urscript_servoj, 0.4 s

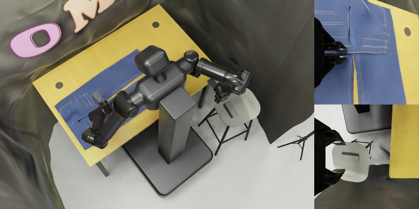R joints 102 -21 -18 -130 -32 31 -21, -177 -430 109, -3 -32 -95, -7 -94 32, 72. L joints 11 55 -35 -109 76 30 46, 301 302 37, 42 10 -90, 0 -99 -11, 13. Camera -658 515 2400, 29 -22 -93, -60 -80 0
servoj([1.7763, -0.3623, -0.3091, -2.2650, -0.5545, 0.5475, -0.3714]) # right
rq_move(84) # right
servoj([0.2004, 0.9609, -0.6107, -1.8995, 1.3186, 0.5295, 0.8066]) # left
rq_move(224) # left

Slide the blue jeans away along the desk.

servoj([1.5634, -0.2761, -0.0950, -2.1581, -0.4588, 0.5962, -0.6797]) # right
rq_move(86) # right
servoj([0.1923, 0.9417, -0.6174, -1.9145, 1.3235, 0.5376, 0.8396]) # left
rq_move(170) # left
